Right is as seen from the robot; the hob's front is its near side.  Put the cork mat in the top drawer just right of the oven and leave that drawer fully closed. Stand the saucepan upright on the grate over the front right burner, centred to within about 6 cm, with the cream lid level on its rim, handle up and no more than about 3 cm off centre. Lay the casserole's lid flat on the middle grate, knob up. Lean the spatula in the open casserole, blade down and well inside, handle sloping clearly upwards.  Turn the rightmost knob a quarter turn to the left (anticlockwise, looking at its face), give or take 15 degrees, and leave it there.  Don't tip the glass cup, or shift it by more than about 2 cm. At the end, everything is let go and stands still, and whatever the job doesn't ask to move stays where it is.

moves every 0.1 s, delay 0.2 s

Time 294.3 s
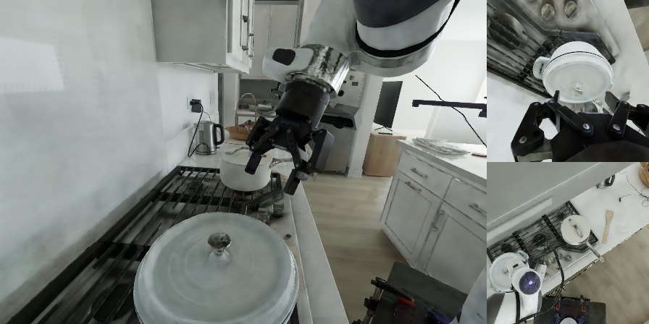C521 R509544329462588471561500421087e640490291

R473495490502501498500
R475495493
R476495495
R477495496502501499500
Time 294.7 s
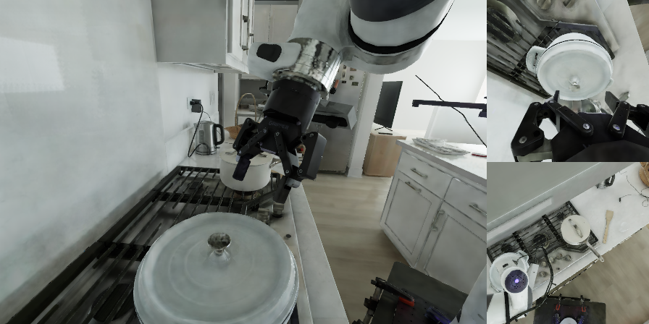C521 R504544322466589471563499423087e638488294

R478495497
R478495497
R478495497
R479495498
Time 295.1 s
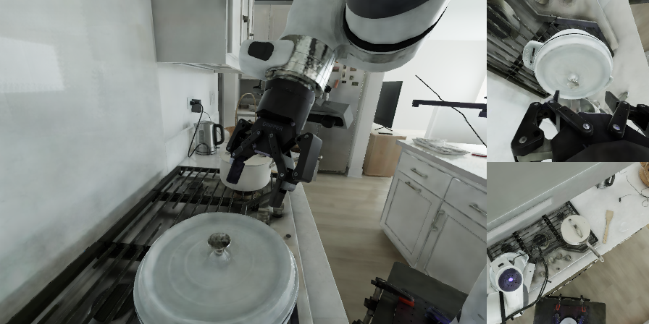C521 R502544318468590471565499424087e636488295

R481495501
R482495503
R483494505
R484494505
